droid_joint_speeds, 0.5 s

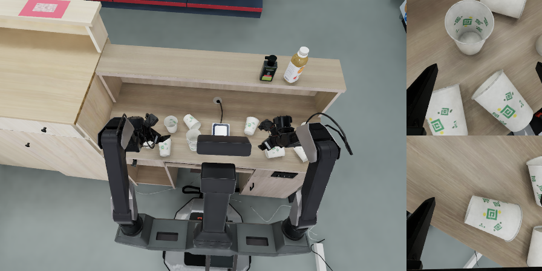R joints 10 105 -44 -13 1 -33, 373 -272 128, 44 13 -89, 58 -79 17, 106. L joints 3 113 -35 -46 -31 26, 409 259 131, 60 -50 -62, -60 -80 5, 100. Camera -142 45 1158, 46 0 -89, 2 -100 1

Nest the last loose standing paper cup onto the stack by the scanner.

[0.00, 0.00, 0.00, 0.00, 0.00, 0.00, 0.00, -0.08, 0.15, -0.16, -0.01, 0.15, -0.06, 0.05]
